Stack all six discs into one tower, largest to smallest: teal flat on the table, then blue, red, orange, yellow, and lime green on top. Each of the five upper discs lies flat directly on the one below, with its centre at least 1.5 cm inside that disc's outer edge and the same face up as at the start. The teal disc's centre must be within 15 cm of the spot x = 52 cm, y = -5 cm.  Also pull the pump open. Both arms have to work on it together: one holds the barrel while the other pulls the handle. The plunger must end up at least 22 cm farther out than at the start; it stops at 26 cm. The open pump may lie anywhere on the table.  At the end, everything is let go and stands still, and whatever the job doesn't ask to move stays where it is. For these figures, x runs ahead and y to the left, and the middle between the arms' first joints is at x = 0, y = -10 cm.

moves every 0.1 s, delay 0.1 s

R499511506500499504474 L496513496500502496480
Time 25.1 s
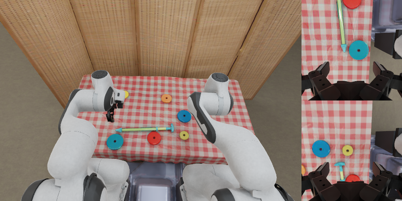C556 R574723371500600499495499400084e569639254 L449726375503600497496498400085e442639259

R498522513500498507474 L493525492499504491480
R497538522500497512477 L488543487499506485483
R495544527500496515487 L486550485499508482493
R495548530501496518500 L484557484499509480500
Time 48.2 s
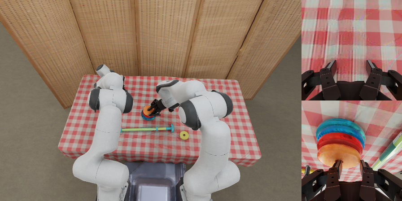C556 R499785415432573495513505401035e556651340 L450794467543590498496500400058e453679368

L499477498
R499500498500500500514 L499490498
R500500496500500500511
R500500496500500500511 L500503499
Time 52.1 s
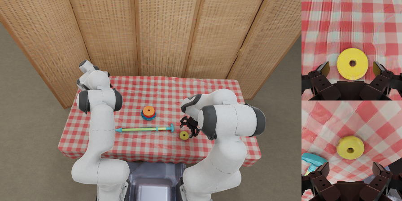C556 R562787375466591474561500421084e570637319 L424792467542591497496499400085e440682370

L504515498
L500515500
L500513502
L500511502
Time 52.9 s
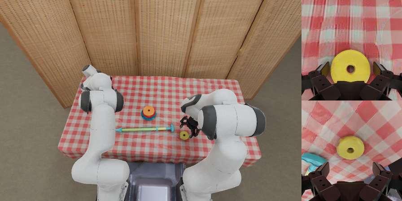C556 R562787375466591474561500421084e570637319 L425799466542591498496500400078e441685371

L500499500500500500478
L501499500500500500484
L501490500500500500484
L500481500500500500484
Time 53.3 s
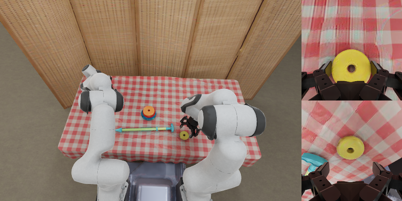C556 R562787375466591474561500421084e570637319 L425797467542591499496501400074e441683370

L500476499
L500478499
L500490499
L500498499
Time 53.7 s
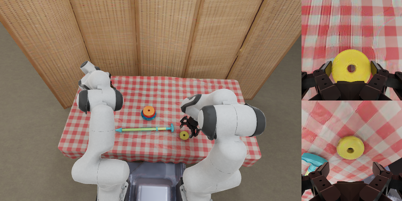C556 R562787375466591474561500421084e570637319 L425790467543590498495500400074e441679369

L499502499
hold
hold
hold
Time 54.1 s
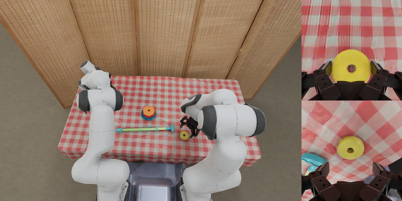C556 R562787375466590474561500421084e570638322 L425790466542591498495500400074e442677368

hold
R499510501 L511498494500501500490
R499521502 L523496487500502500490
R499527502 L539492478500504500490
R499524502 L545490473500506500490
R499515502 L548491470500506500490
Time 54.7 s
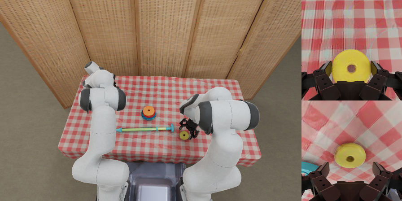C556 R562796375467590473561499421084e569641328 L439787459543590495489499401074e447671364

R499512501 L547491470500506501490
R499507501 L548491470501506501490
R499503501 L548490470500506500490
R499499501501501500464 L547491470500506500490
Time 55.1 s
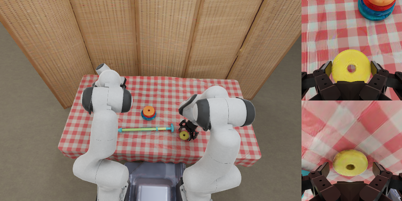C556 R562800375467591473561499421084e569643331 L460783446542590491480500402074e455660355

R499498500501501500464 L546491470500506501490
R499498500501500500467 L548491471501505501490
R499497500500500500477 L549491470500506500490
R499490499500500500485 L547493471500506500490
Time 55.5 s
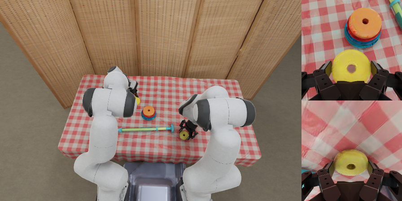C556 R562799376467591474561499421064e569642329 L483779432541590486470499405074e461651346

R499481499500500500485 L546494472500506501490
R500475499500500500485 L541496475501505501490
R500476498 L536498478500505500490
R500488499 L519506487
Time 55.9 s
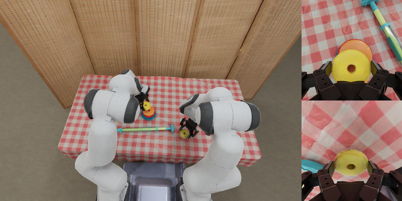C556 R562791376467591474561499421064e569640324 L498778423539591484463500407074e464648341

R500497499 L510512493
R500502498 L503515498
L502513499
L500506500
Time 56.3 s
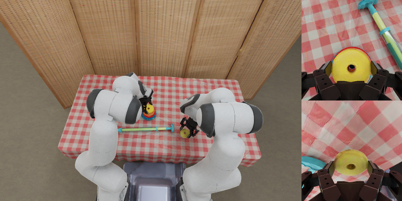C556 R562790375467591473561499421064e570639322 L501783420539591483462499407074e465649341

L500501501
L501498501501500500514
L502498500501500500510
L501498499500500500510
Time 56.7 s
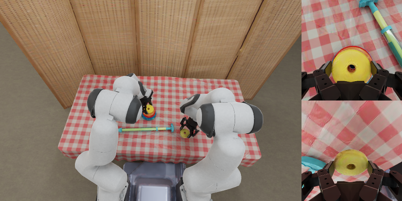C556 R562790375467591474561499421064e570638322 L501783421539591484462500407083e465650342

L501499498
hold
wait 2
R492493506 L500490499
R483487512 L500480500
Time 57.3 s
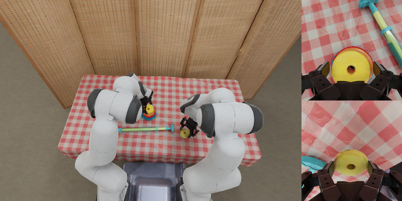C556 R560788377467591474561500421064e569638322 L501781421539591484462500407085e464648340

R467482522 L493478492500498502480
R459483527 L486485484500496505480
R454486532 L474498468500491511484
R453488533 L468501459500487515494
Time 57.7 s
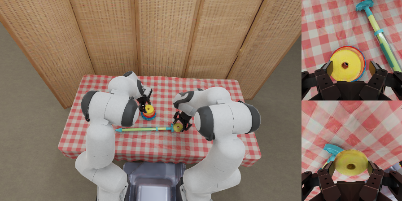C556 R542781389467591474561500421064e565639323 L493776413531594487472495404065e460642331

R454489533 L463504452501487516500
R453488533 L462505454501487515500
R453488534 L463510457501487515500
R453489534 L465513458500487516500
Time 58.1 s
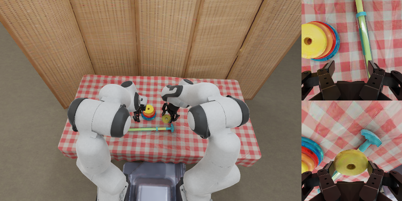C556 R525776401466591475561500421064e560642328 L479779396513599491491492401065e455636320

R454493534 L473510467500489513500
R453496534 L479506475501492510500
R458499531 L489502490501496504500
R464500527 L496501497
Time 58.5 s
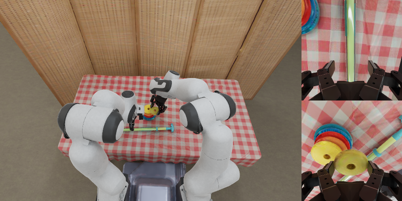C556 R503774417466591474561500421064e554650337 L470782385500600493504493400065e451634315

R479507518 L500500502
R489513511
R498517504
R500514502
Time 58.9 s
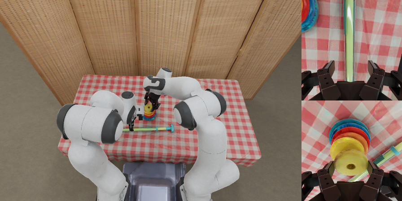C556 R498779420467591474561499421064e551654342 L470782385500600493504493400065e450634315

R500506501
hold
R500499501500501501521
R501499500500501501521
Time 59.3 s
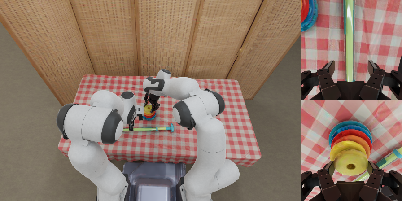C556 R498780421466590474561500420068e551655343 L470782385501600493504493400065e450634315

R502499500500500500521
R501500500500500500512
hold
hold
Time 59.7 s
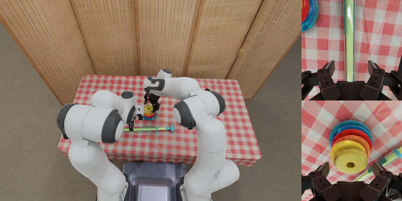C556 R498780420466590474561500420084e551655343 L470782386501600493504493400065e451634315

hold
R501492500
R501483500
R506479495501502498470
R511483490501504496470
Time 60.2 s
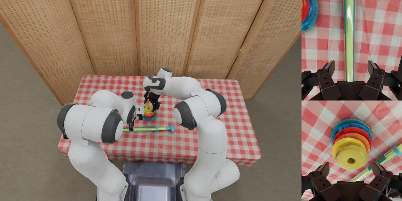C556 R499774421466591475559500420081e552652340 L470782386501600493504493400065e451634315

R524495478502510492473
R533501472504515489483
R538504466505516487492
R536503466505516488500
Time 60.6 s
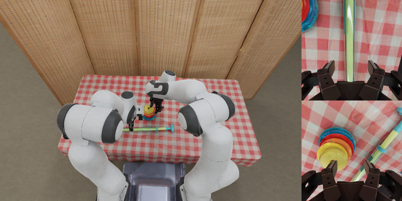C556 R511773410475596485542497409054e555644329 L470782386501600493504493400065e451634315

R535509469505516488500
R537516470505516488500
R537519469505516488500
R536518470505516488500
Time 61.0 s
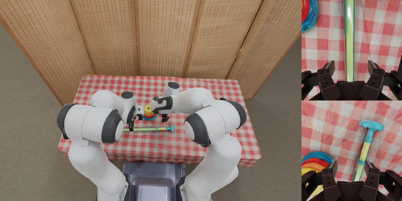C556 R525779396489599495518497402054e558638318 L470782386501600493504493400065e451634315

R529512475504513490500
R522509481503509492500
R511504493502505496500
R504501499
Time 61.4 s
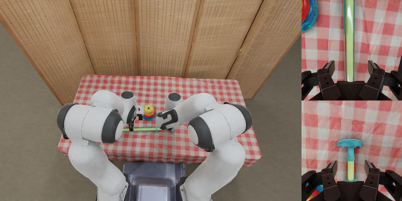C556 R535783388500600500503500400054e559636314 L470782386501600493504493400065e451634315

R500499502
hold
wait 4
R499511500499499500500 L500512500
R499523501 L499523500
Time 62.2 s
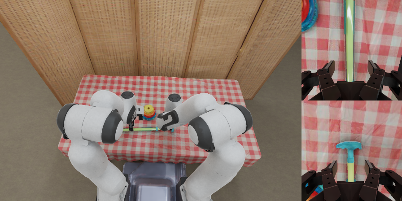C556 R535786388500600500504499400054e557638318 L470785385501600493504493400065e454635318

R498531502500499500493 L499531500500500501492
R498530503501499500493 L501528501500500500492
R499521501500500501482 L502520502500500499482
R500517501500500501487 L501517501500500499488
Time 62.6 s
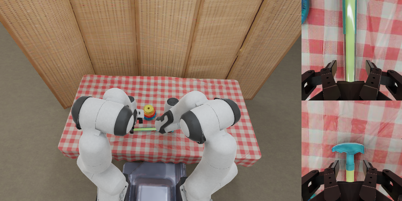C556 R534797388500600499504499400040e553642325 L469796386500600493505493400049e460639326

R500508501500500501460 L501508500500500500460
R499502501500500500464 L502501500500500500460
R498497501500500500466 L501496501500500500460
R499497500500500500474 L500496499500500500467
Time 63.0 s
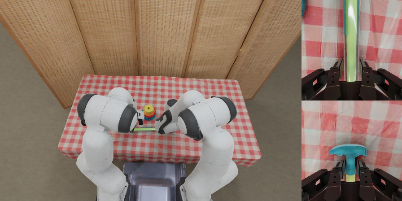C556 R534798389500600499504499400017e553643327 L470797386500600493504493400027e462640328

R500499499500500500483 L500498499500500500473
R501500499500499500483 L500499499500500500473
R501500499500499500483 L500499499500500500473
hold
R506500500
R511500500
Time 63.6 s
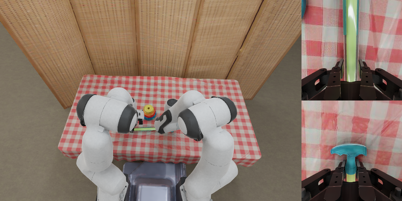C556 R534798389500600499504499400017e553643327 L470797386500600493505493400027e461640328

R523499501
R531499501
R541500502
R544501502
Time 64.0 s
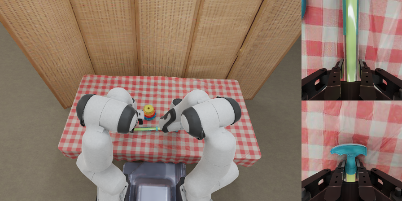C556 R547797389500600499505499400017e558642327 L470797386500600493505493400027e461640328

R549500502
R551500503
R552499503
R551500503
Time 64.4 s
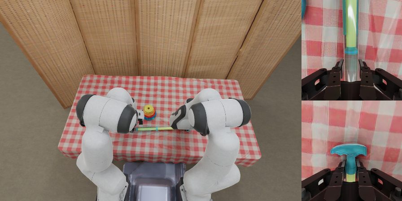C556 R571797390500600499505499400017e566642328 L470797386500600493504493400027e461640328

R548500503
R546500503
R539501503
R533501503
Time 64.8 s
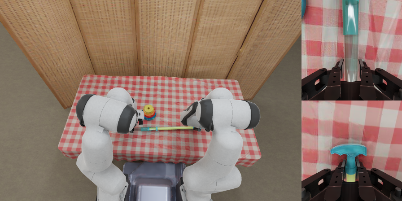C556 R590797391500600499505499400017e573642329 L470797386500600493504493400027e461640328

R521501502
R514501502
R505501501
hold
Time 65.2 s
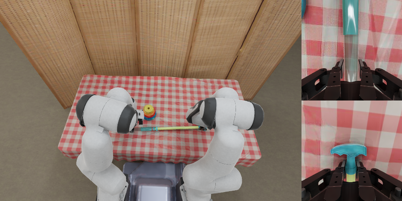C556 R595797392500600499505499400017e575643330 L470797386500600493505493400027e461640328

hold
hold
R500499500500500500540 L501499500500500500538
R500499500500500500540 L501499500500500500538
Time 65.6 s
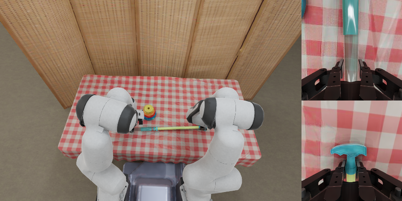C556 R595797392500600499505499400017e575643330 L470797385500600493505493400027e461640327

R500498500500500500540 L501498500500500500538
R500498500500501500539 L500498499500500500529
R500486500500501500530 L500487499500500500520
R500475500500501500521 L500476499499500500510
